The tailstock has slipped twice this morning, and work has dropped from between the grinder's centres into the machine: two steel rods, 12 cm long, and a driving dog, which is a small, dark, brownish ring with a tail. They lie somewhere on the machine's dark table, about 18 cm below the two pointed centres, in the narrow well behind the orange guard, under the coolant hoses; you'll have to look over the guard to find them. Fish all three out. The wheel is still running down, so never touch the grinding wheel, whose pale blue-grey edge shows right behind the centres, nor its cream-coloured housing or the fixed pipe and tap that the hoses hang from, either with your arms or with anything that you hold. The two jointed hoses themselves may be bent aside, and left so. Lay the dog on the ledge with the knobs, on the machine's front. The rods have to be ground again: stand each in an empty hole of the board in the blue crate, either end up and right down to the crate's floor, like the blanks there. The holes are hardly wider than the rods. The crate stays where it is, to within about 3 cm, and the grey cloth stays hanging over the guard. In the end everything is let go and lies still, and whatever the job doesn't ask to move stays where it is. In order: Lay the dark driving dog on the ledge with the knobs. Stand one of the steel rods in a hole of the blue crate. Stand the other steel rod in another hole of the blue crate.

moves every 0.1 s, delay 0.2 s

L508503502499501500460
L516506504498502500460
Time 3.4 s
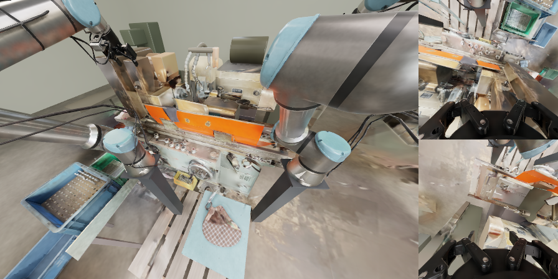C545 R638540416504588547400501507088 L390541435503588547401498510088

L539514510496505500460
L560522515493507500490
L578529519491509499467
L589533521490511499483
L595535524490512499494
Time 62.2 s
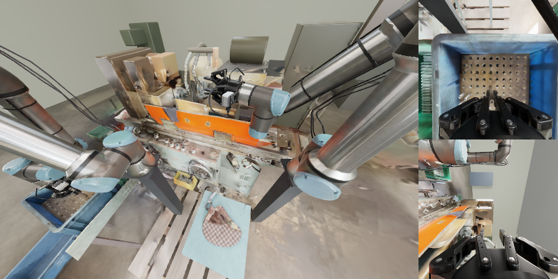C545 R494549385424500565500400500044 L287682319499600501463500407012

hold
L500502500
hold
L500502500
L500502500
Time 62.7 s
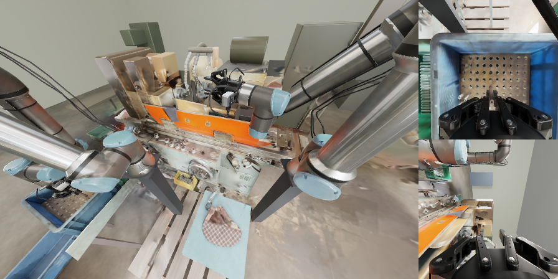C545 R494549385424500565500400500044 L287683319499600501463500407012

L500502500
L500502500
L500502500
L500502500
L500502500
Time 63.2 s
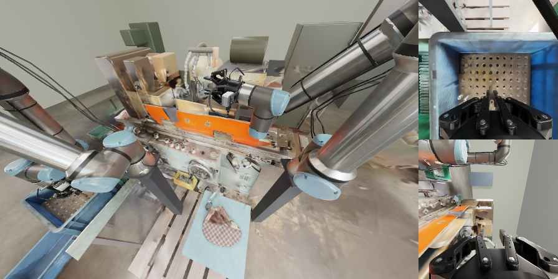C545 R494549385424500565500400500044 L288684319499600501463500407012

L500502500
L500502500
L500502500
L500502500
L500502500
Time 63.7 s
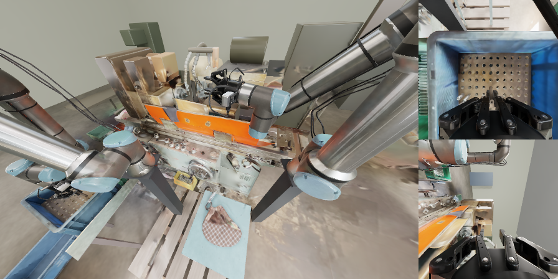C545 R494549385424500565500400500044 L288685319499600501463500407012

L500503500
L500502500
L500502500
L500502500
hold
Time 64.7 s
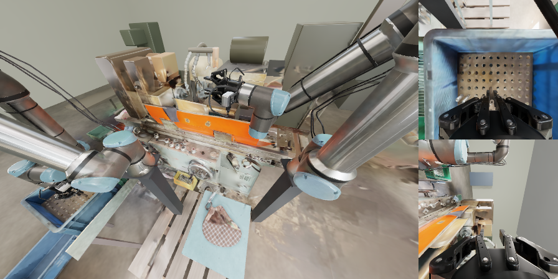C545 R494549385424500565500400500044 L288686319499600501463500407012

hold
L500502500
hold
hold
L500501500
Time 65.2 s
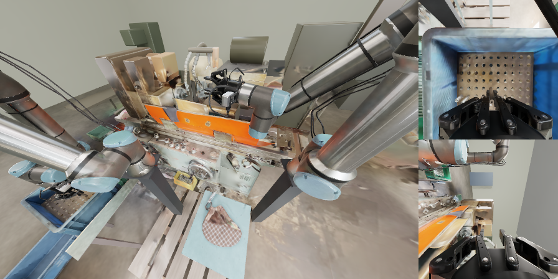C545 R494549385424500565500400500044 L288687319499600501463500407012

hold
L500501500
L500502500
L500502500
L500503500
L500503500
L500503500
L500503500
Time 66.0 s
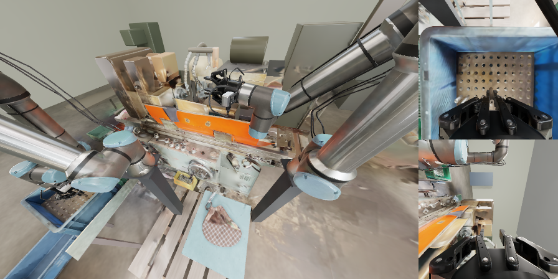C545 R494549385424500565500400500044 L288688319499600501463500407012

L500503500
L500503500
L500502500
L500502500
L500502500
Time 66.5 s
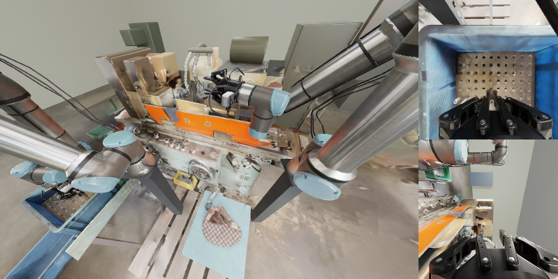C545 R494549385424500565500400500044 L288689319499600501463500407012

L500503500
L500503500
L500503500
L500503500
L500502500
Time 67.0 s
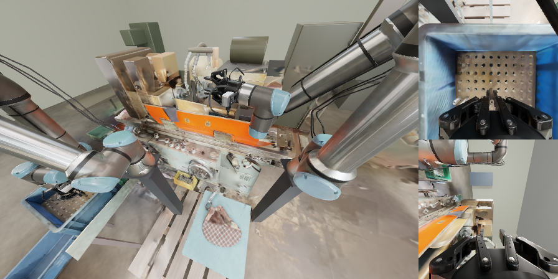C545 R494549385424500565500400500044 L288690319499600501463500407012

L500502500
L500502500
L500503500
L500503500
L500503500
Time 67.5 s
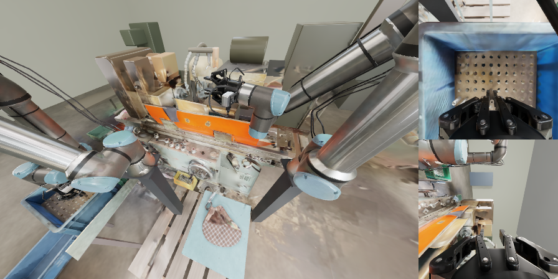C545 R494549385424500565500400500044 L288691319499600501463500407012

L500503500
L500502500
L500502500
L500502500
L500502500
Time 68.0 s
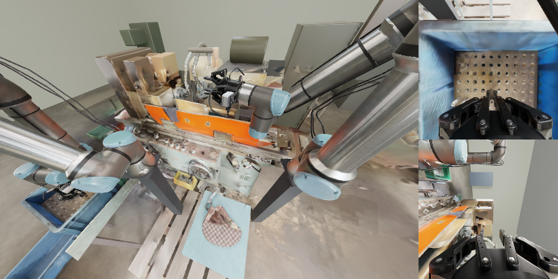C545 R494549385424500565500400500044 L288692319499600501463500407012

L500502500
L500502499
L500502499
L501503499
L501502500
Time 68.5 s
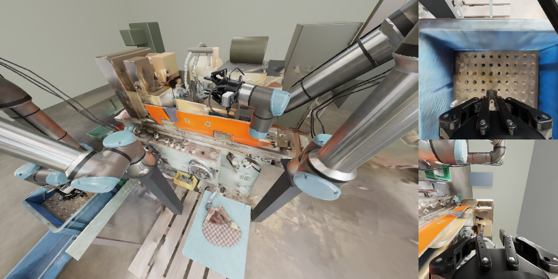C545 R494549385424500565500400500044 L288692319499600501463500407012

L500502500
hold
L500502500
L500502500
L500502500
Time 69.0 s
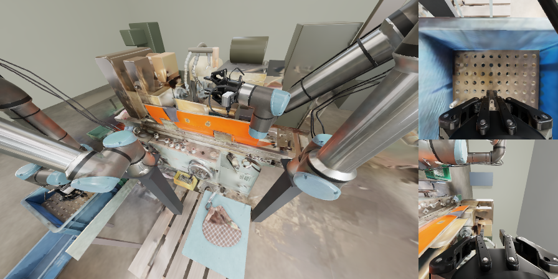C545 R494549385424500565500400500044 L288693319499600501463500407012

L500502500
L500502500
L500503500
L500503500
L500503500
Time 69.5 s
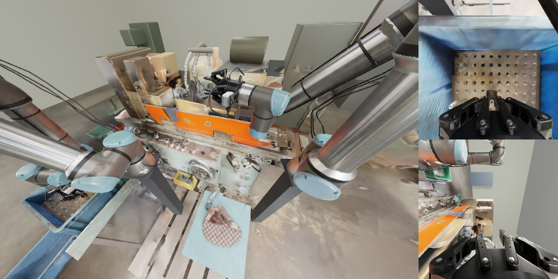C545 R494549385424500565500400500044 L288694319499600501463500407012

L500503500
L500502500
L500502500
L500502500
L500502500
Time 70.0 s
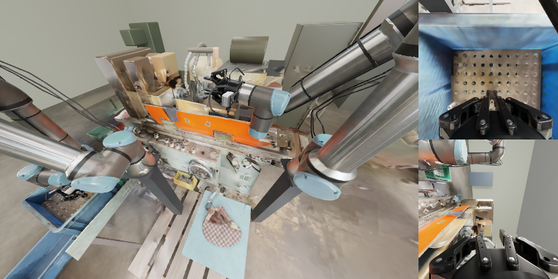C545 R494549385424500565500400500044 L288695319499600501463500407012

L500503500
L500503500
L500503500
L500503500
L500502500
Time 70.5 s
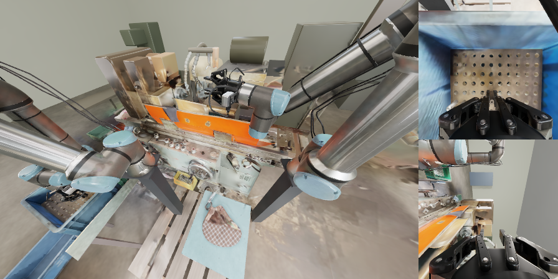C545 R494549385424500565500400500044 L288696319499600501463500407012

L500502500
L500502500
L501502500
L501502500
L502501500
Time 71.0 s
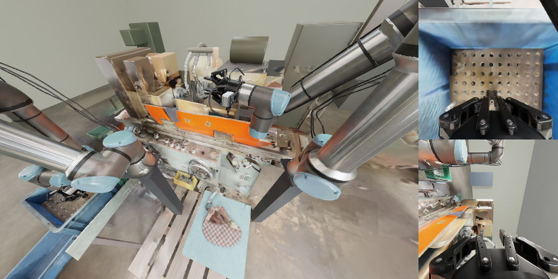C545 R494549385424500565500400500044 L287696319499600501463500407012

L500500500
hold
L501495500
L503490500
L504486500
L503481500
L502484500
L502489500
L501493500
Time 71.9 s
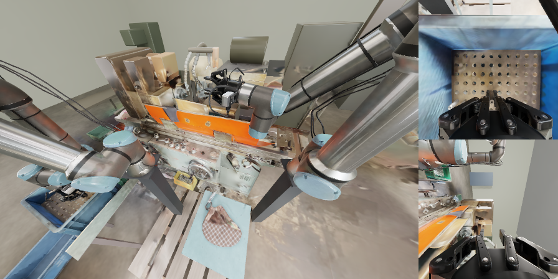C545 R494549385424500565500400500044 L288694319499600501463500407012

L501496500
L501497500
L501498500
hold
hold
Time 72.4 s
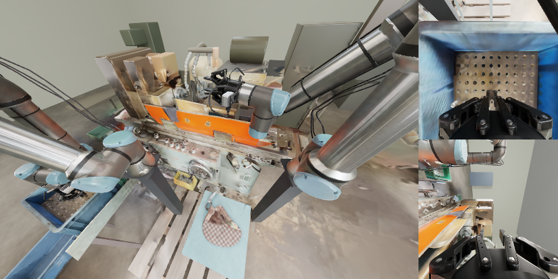C545 R494549385424500565500400500044 L288692319499600501463500407012

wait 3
L500503500
L500505500
L499510500
L499514500
L499514500
L499513500
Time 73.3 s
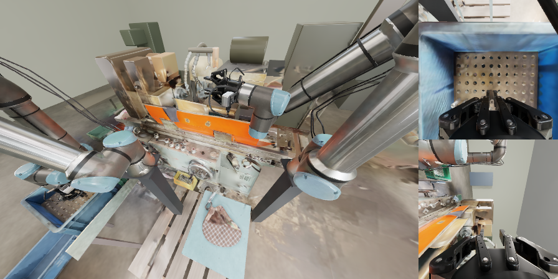C545 R494549385424500565500400500044 L288692319499600500463500407012

L499509500
L499506500
L499504500
L499503500
L499502500
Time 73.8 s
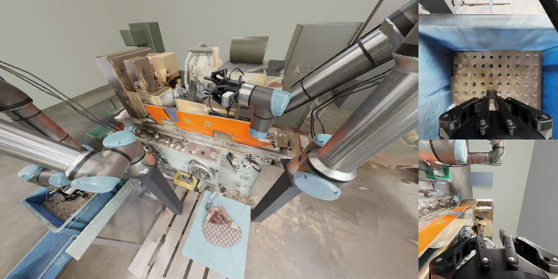C545 R494549385424500565500400500044 L288695319499600500463500407012

hold
hold
hold
hold
hold
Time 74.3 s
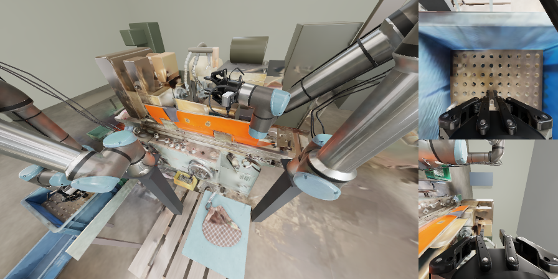C545 R494549385424500565500400500044 L288696319499600501463500407012

hold
L500500500500500500522
L500500500500500500522
L500500500500500500522
L500500500500500500522
L500490500500500500515
L500479500
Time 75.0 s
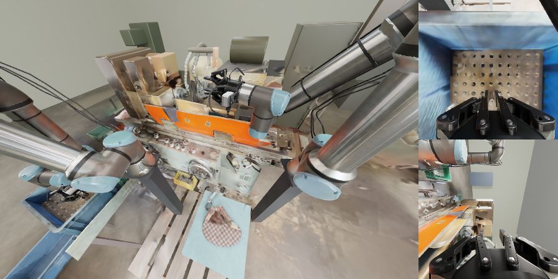C545 R494549385424500565500400500044 L288696319499600501463500407026

L500448500
L500421500
L505399505
L511386510
L521387528500504501500
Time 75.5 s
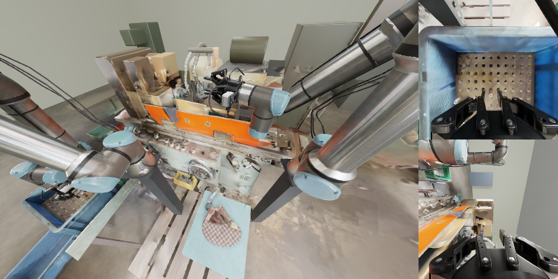C545 R494549385424500565500400500044 L288686319499600501463500407034

L529392544500508501500
L538403562500513501500
L545414575500517500500
L550425585499520500500
L554433592499523500500
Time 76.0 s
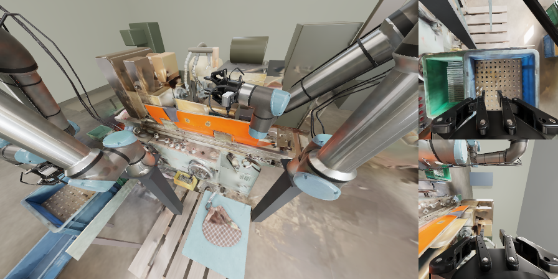C545 R494549385424500565500400500044 L293653328498600501457500410034

L556440596500526500500
L558445598500528500500
L560449600501529500500
L561451601501530500500
L564453600501531499500
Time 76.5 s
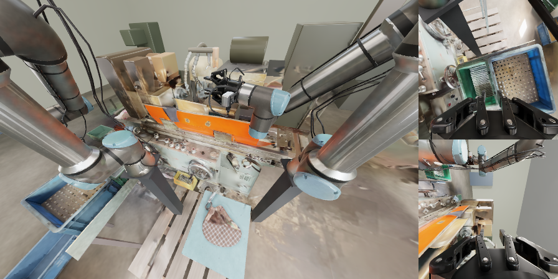C545 R494549385424500565500400500044 L309632356498600501437500423034

L566454599501531500500
L571454596500530500500
L576454593499530500500
L582455587499529500500
L588455582498528500500
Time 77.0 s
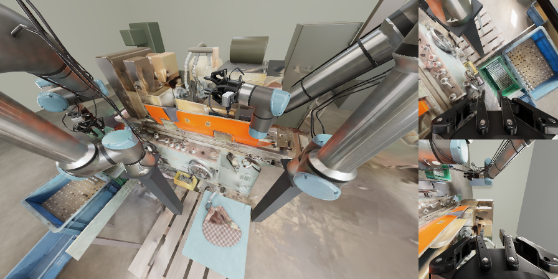C545 R494549385424500565500400500044 L327618387499600502416500446034

L594456575498527500500
L599457569498526501500
L604458562498525501500
L608459556498524501500
L610461553498524501500
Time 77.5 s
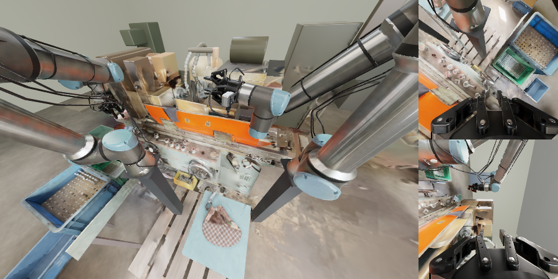C545 R494549385424500565500400500044 L354605412500600500404500473034

L612462550498523501500
L613467551498523500500
L613470551497523500500
L609479553497524499500
L604486554497524499500
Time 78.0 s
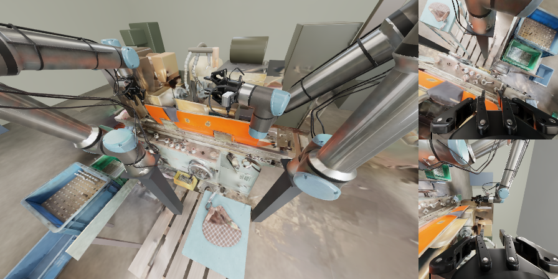C545 R494549385424500565500400500044 L386594428499600498400499498034

L597500556497527499500
L591511557497529498500
L587528556497535498500
L584542553497540497500
L582560546497548496500
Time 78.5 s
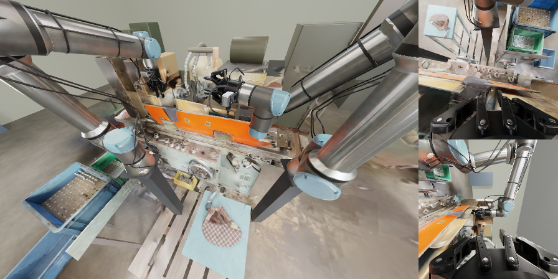C545 R494549385424500565500400500044 L416591445499600495403500524034

L580573540497554494500
L576583532498560493500
L571589527499563492500
L566591523500564491500
L562591520500565490500
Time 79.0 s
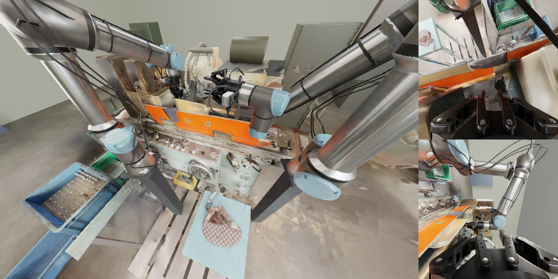C545 R494549385424500565500400500044 L440608459501600493427506568034

L558590518501565489500
L556588518501565488500
L552580519502561488500
L548573519502557488500
L538557515502545491500
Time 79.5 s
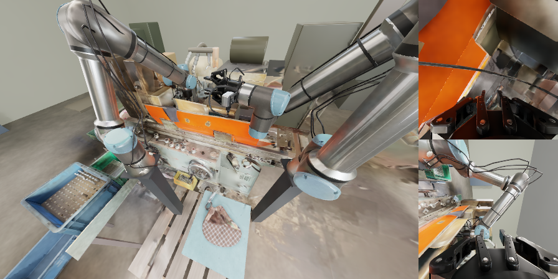C545 R494549385424500565500400500044 L459635465506599491486510599034

L529543512502535493500
L519528508501522495500
L512517504501513497500
L507509502500507498500
L504504501500504499500
